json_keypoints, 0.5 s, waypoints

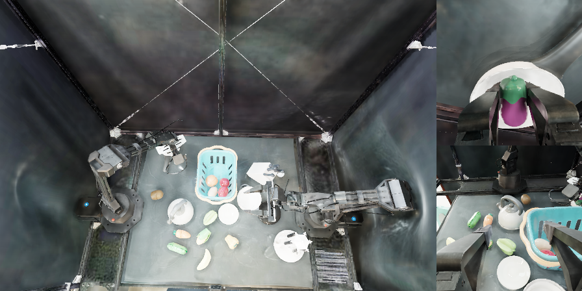R 0 -108 268, 0 98 -19, 100 0 0, 62. L 327 255 21, 15 11 -98, -50 86 2, 24. Camera -213 -3 1241, 42 1 -91, 2 -100 0
{"right": {"points": [-0.5, -225.8, 290.8, -41.7, -108.0, 267.9, 40.8, -107.9, 268.3]}, "left": {"points": [309.1, 242.6, 139.5, 315.4, 274.4, 21.9, 337.7, 236.2, 21.1]}}

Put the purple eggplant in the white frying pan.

{"right": {"points": [-0.5, -225.8, 290.9, -42.0, -108.0, 268.0, 40.8, -107.9, 268.4]}, "left": {"points": [308.5, 243.7, 137.6, 307.9, 285.6, 20.2, 341.8, 227.9, 18.6]}}
